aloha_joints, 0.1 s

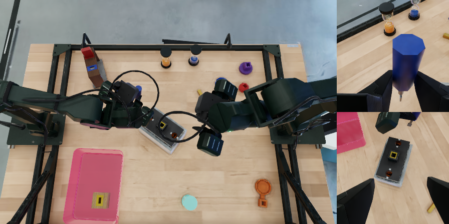R joints 18 92 108 -74 20 28, -44 -90 314, 19 56 -81, 95 -32 0, 54. L joints -5 89 68 -44 -44 -51, 77 104 177, 66 -37 -65, -55 -83 -9, 22. Camera -226 -8 932, 31 0 -95, 0 -100 -1
[-0.095, 1.549, 1.179, -0.769, -0.765, -0.888, 0.28, 0.308, 1.599, 1.879, -1.297, 0.345, 0.485, 0.68]

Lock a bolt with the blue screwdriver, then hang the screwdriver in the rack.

[-0.297, 1.686, 1.278, -0.763, -0.971, -1.090, 0.00, 0.308, 1.599, 1.879, -1.297, 0.345, 0.485, 0.68]
